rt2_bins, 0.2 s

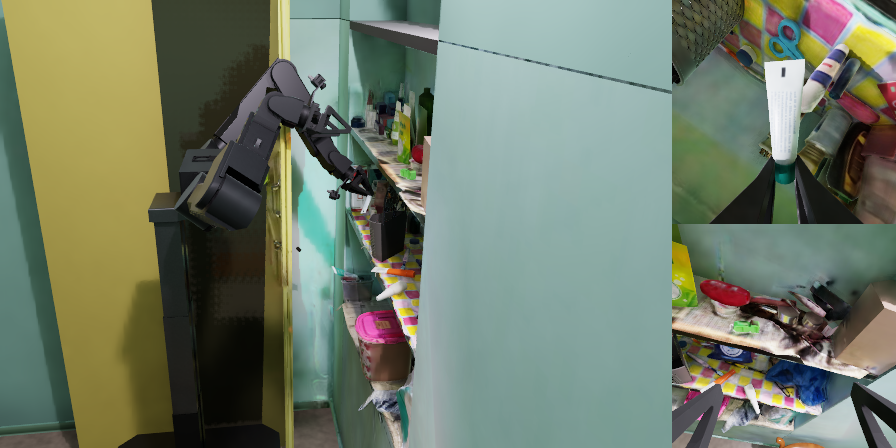R 345 -303 459, 93 0 -37, 10 -96 27, 99. L 518 197 140, 73 -26 -63, -18 82 -54, 14. Camera 128 -1757 758, 13 93 -34, 99 -14 0

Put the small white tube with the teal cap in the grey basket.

0 128 128 128 128 128 128 2 127 115 138 135 109 108 255
